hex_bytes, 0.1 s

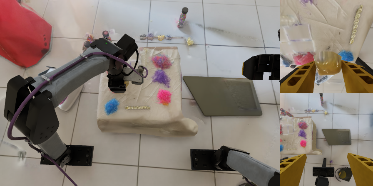R 359 422 212, -2 89 45, 100 3 -1, 93. L -83 640 257, 4 100 1, -1 1 -100, 53. Camera 962, 0 95 31, 100 0 0

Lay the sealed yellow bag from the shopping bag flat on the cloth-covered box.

8008008008008008000008B781781F80D800809DDF
